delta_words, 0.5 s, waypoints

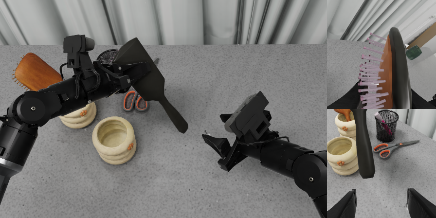R 107 631 296, -63 56 55, 66 0 75, 54. L -58 550 391, 76 30 58, 61 -64 -47, 26. Camera 861, -1 88 48, 100 1 0

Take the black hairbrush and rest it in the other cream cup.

R right 68 down 21 near 14 tipnear 8 cw 18 tipright 4 open 1 L left 113 down 1 near 7 tipaway 9 ccw 6 tipleft 16 close 26
